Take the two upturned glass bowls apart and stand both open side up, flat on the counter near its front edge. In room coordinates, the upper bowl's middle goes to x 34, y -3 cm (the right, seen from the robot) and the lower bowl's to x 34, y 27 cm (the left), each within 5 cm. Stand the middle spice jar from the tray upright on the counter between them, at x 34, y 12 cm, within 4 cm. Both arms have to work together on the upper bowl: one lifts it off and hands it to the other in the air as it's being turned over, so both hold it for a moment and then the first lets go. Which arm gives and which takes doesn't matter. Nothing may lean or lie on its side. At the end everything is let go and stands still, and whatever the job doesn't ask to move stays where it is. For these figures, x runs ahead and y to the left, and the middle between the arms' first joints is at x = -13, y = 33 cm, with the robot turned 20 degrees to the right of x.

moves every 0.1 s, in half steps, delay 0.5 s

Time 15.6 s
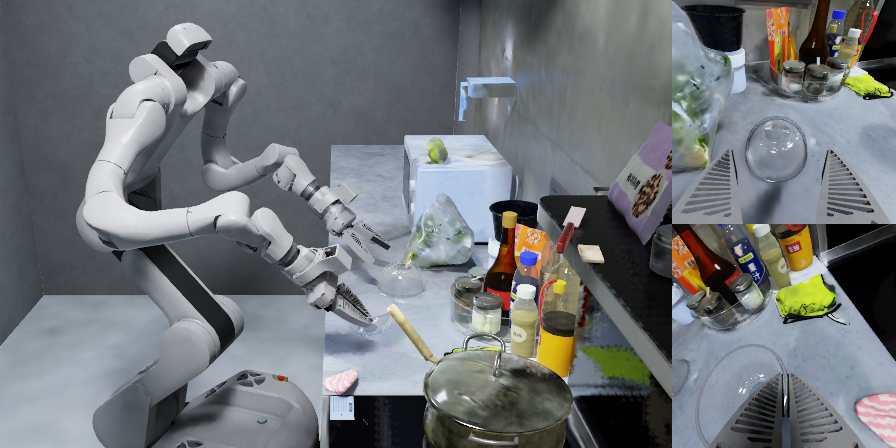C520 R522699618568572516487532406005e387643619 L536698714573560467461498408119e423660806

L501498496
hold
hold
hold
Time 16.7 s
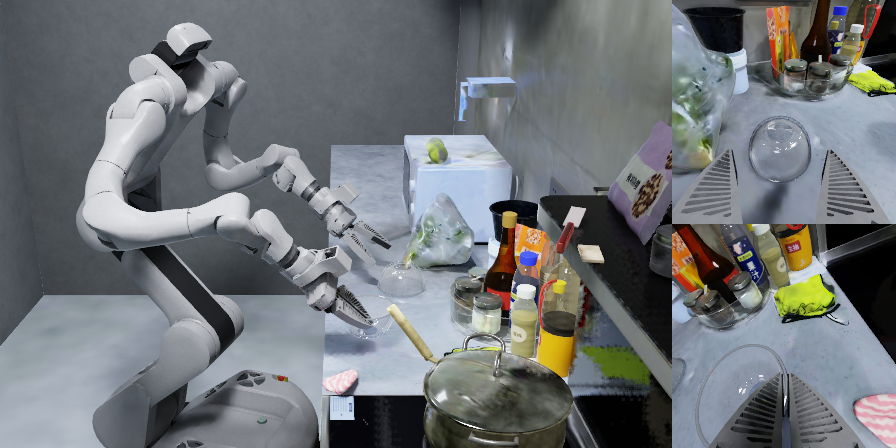C520 R523700618568572514487531406005e387643619 L537699715573560469461500408119e426660806

R498516501 L531516493
R498512501 L522510496
R500508500500500500535 L513504500502500499460
R501504502500500500535 L507500502502500499460
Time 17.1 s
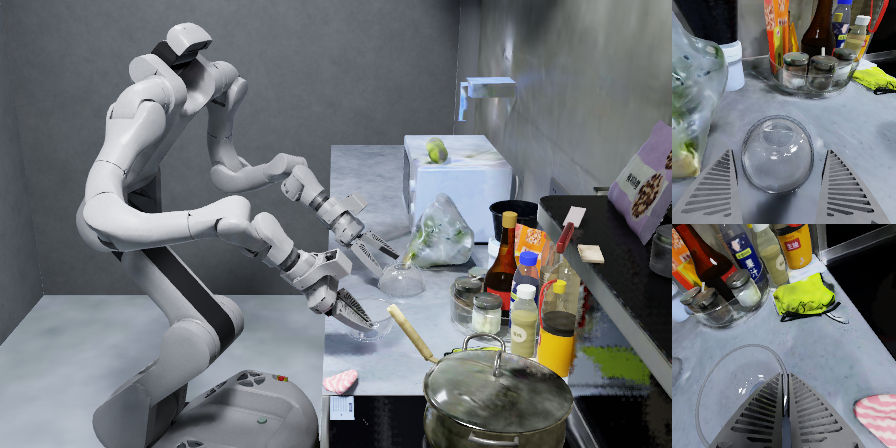C520 R523702618568572514488531406005e387644620 L544707711573561469461500408119e430661804

R499504503501500502525 L503498501502500499460
R496504501 L501500502502500499460
R496502501 L501500502500500500460
L501500504500500500460
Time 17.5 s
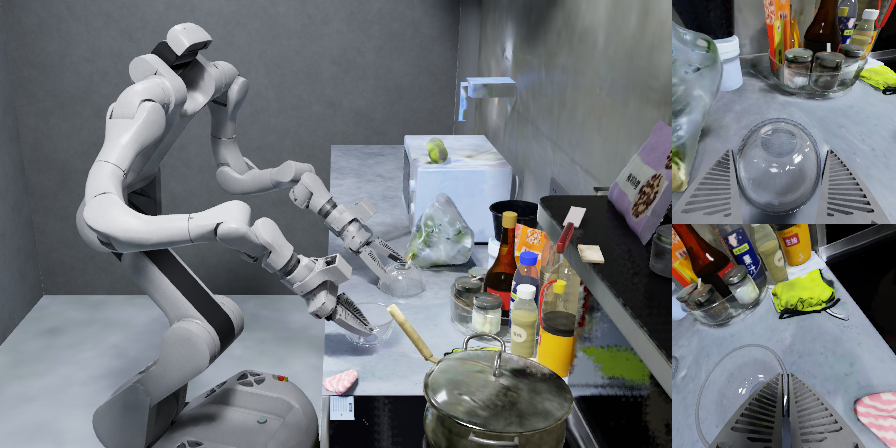C520 R523704618569571514488531406014e386644620 L548709710573561469461500408100e434661803

hold
R497492499 L501492504
R495482498 L501484502
R492458496 L499470498496500501490
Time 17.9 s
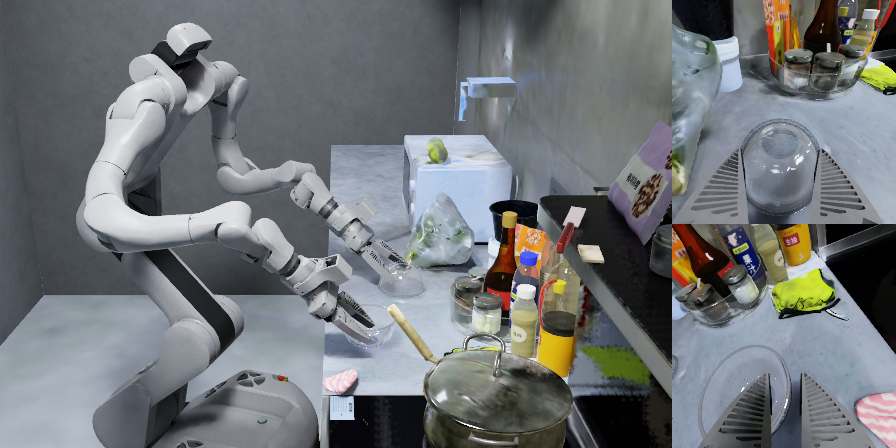C520 R523705618568572514487530406039e386644620 L548709710573561469461500408097e435661802

R489442500502500499500 L500458494490500502490
R484444510510500498500 L497452486480500503490
R485450518516502496500 L492454479474502505490
R489468529524504495500 L487460477470504507490
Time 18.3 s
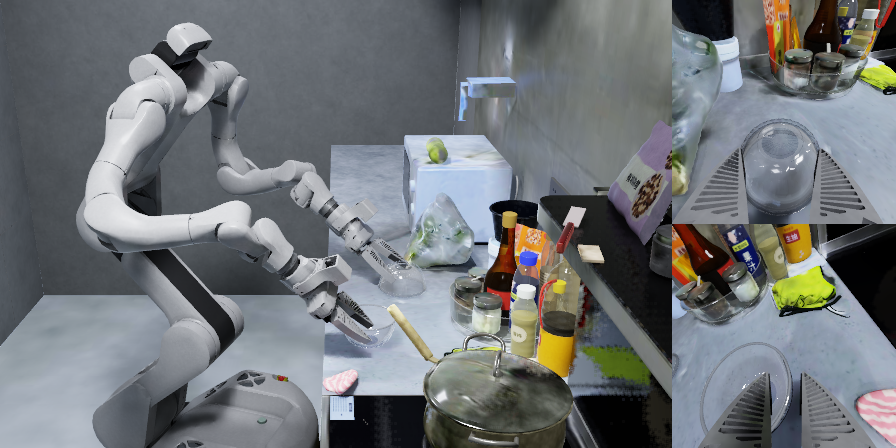C520 R522704618568572514487531406039e386644620 L548708710573561469460501408096e434661802

R495482540531506497500 L487462475467504508490
R499490545535508496500 L488464474463504509490
R501490542537508495500 L488464474463504509490
R502490546540508494500 L488466474463504509490
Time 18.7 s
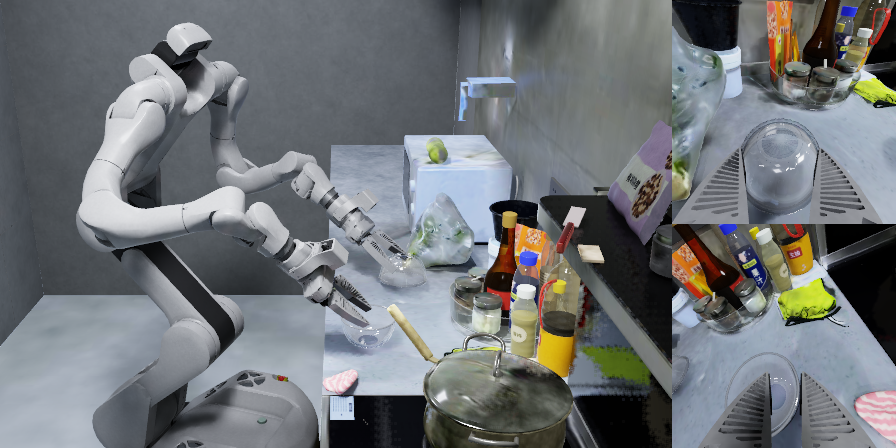C520 R521692619569570518487537408039e385643619 L548700709571559462460490409096e432661802

R505488543540508494500 L488468474463504509490
R503490544538510494500 L489468476463504509490
R504488541538510494500 L489466476461502510490
R503490544538510494500 L489466476461502510490
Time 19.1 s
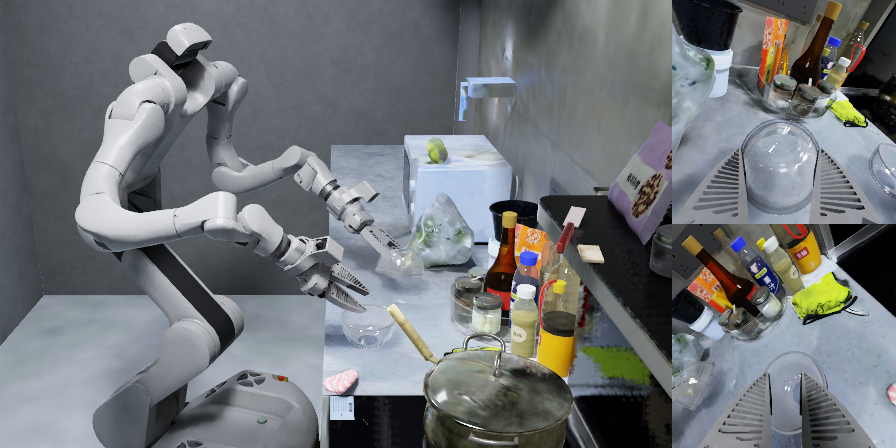C520 R520689629572562531485558420039e383645622 L546693704567552447459466415096e427661804

R504488541538510494500 L490466478463504509490
R504488541538508493500 L491464480463504509490
R504488539538508493500 L492464479463502509490
R503490542540510494500 L492464477463502509490
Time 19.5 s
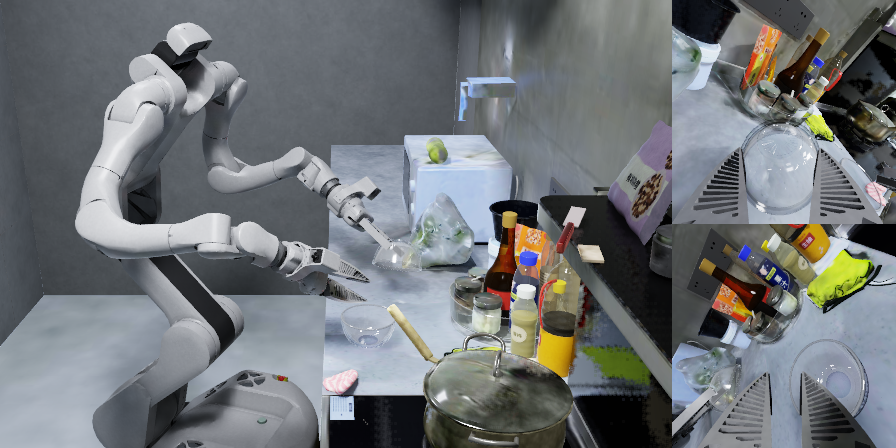C520 R521687638576549542484578440039e382650627 L543687699562541433459443428096e423661804

R504490545541510496500 L492462479461502510490
R502492546539508496500 L493462481460502508490
R502492546538508494500 L493462481462502507490
R502492546540508494500 L493464481463502509490
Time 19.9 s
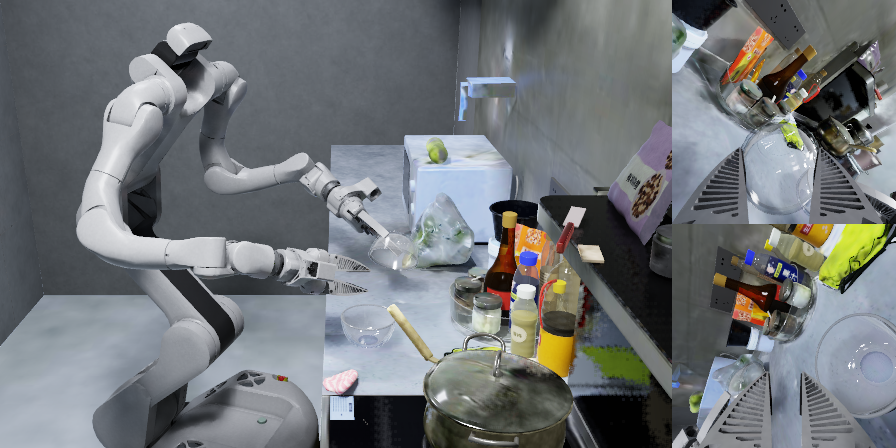C520 R522685646580535548485590460039e380654634 L541681694558529423462427444096e420661803

R502492546540508494500 L494462483463504509490
R501498525525506497500 L501474491476502505490
R502498523521506499500 L502476493480500503490
R503494525523506498500 L499470492476500505490
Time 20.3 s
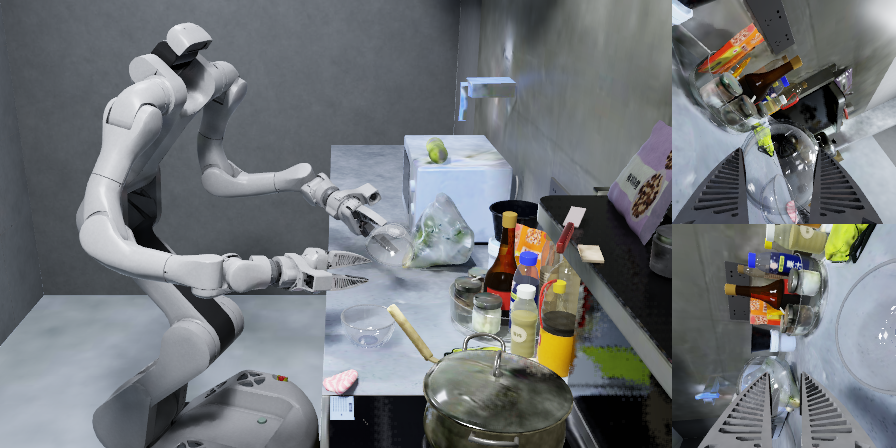C520 R523682655584518551487598487039e379659642 L539675690554511417466413466096e418662800

R500496528525506497500 L498470488477502506490
R501498515514504497500 L499478492484500504490
R500500513512504498500 L497480492488500502490
R500500513513504500500 L498482494486502503490
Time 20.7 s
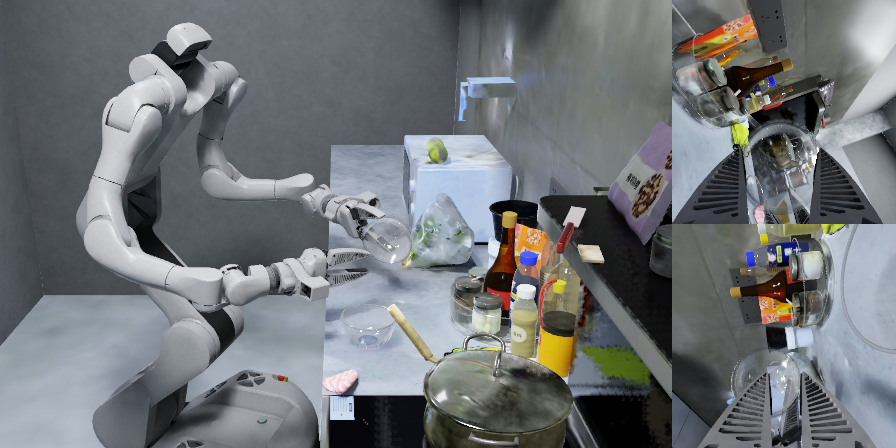C520 R523681663587504550490599509039e378662651 L537670686552498415470406484096e417663797

R498502513513502500500 L498482494486502503490
R500500511510502498500 L498482494487500500490
R500498511510502498500 L498480494487500500490
R500498513510502498500 L501484496490500502490
